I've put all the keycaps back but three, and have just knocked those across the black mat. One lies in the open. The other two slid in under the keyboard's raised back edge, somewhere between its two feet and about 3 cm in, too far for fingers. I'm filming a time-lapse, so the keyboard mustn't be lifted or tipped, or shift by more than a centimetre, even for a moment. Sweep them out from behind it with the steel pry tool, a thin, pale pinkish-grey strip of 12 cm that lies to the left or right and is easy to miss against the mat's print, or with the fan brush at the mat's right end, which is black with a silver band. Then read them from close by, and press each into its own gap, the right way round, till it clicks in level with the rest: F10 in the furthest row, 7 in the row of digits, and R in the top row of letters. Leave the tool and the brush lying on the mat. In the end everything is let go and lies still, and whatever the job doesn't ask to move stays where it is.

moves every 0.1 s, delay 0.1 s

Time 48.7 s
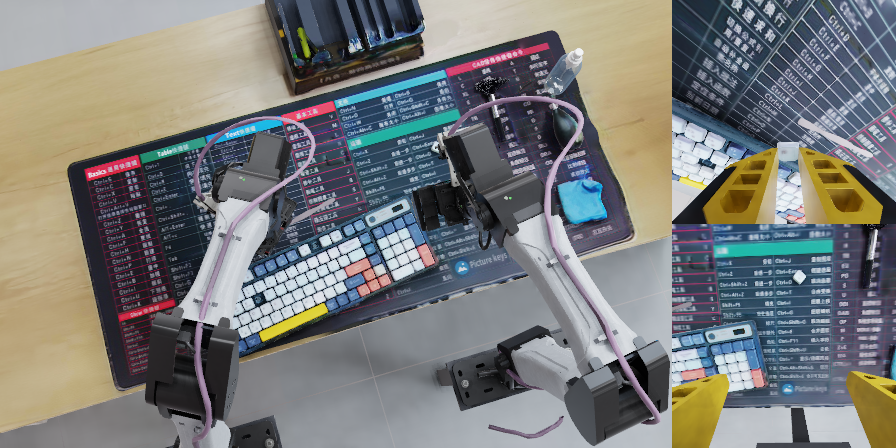C577 R544777323490595529595501530094 L474793307500600500554500584016

L497492451514544505500
L498492464515539504500
L499495482513530503500
L500499490510522503500
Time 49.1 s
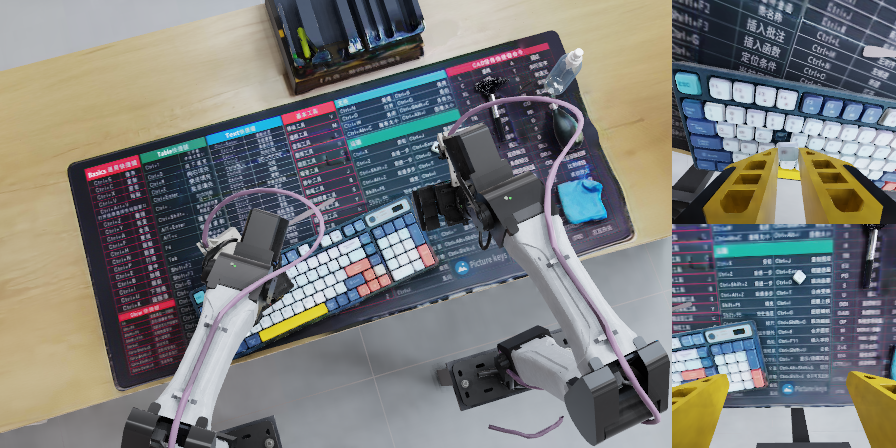C577 R544777323490595529595501530094 L471793283498600509584497554016

L502502500507514502500
L504503506506509501500
L504502509505505500500
L504500510505504500500
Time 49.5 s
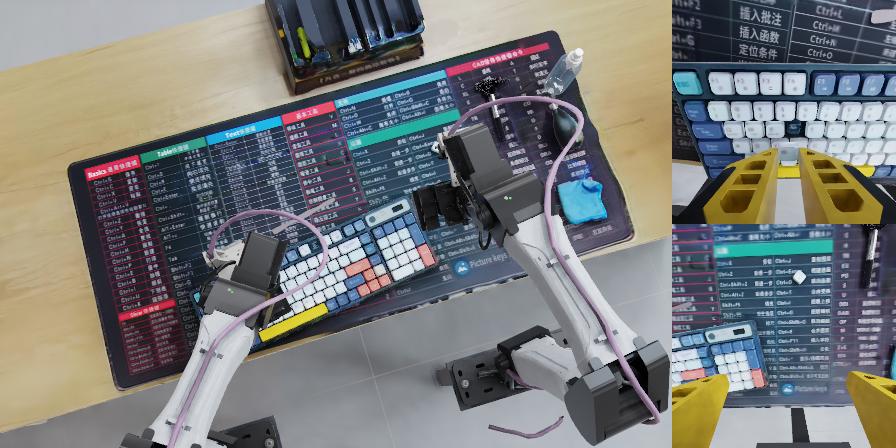C577 R544777323490595529595501530094 L470795281498599512589497545016

L504498509504503500500
L504497508503502500500
L503497506503502500500
L503497506503502500500
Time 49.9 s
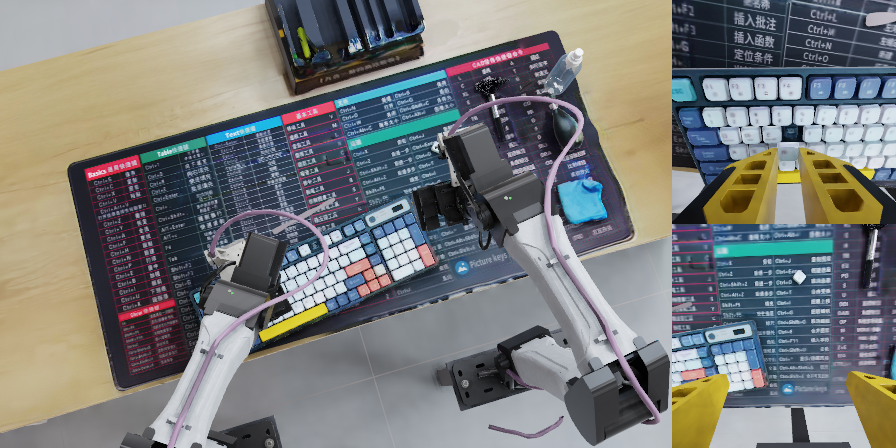C577 R544777323490595529595501530094 L470796282498599514590496544016

L503497506
L503497505
L502497504
L501497503
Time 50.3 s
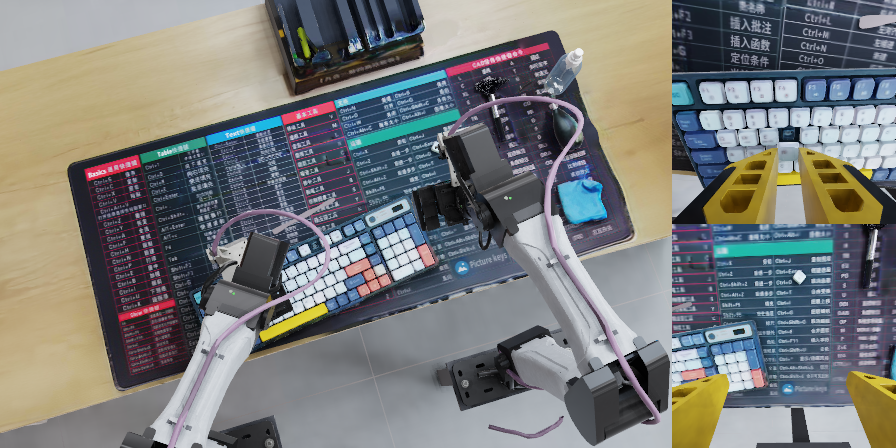C577 R544777323490595529595501530094 L471796283498599515591495542016

L501497503
L501497502
L501498502
L501498502
L501498502
L501498502
L500498501
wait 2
